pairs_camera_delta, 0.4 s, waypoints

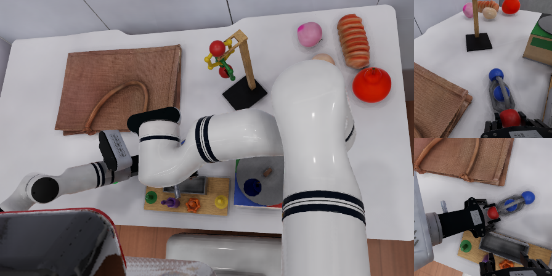R -66 94 759, -1 24 97, 97 -22 7, 47. L -97 52 872, 73 -16 66, 48 81 -33, 33. Camera 831, -22 -25 -94

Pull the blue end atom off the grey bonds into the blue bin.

R: position x=+17 y=-16 z=+11 rotation rx=+2.3 ry=-7.0 rz=-15.8 grip=+2 | L: position x=-2 y=-1 z=+1 rotation rx=+2.1 ry=+2.2 rz=+8.1 grip=-33
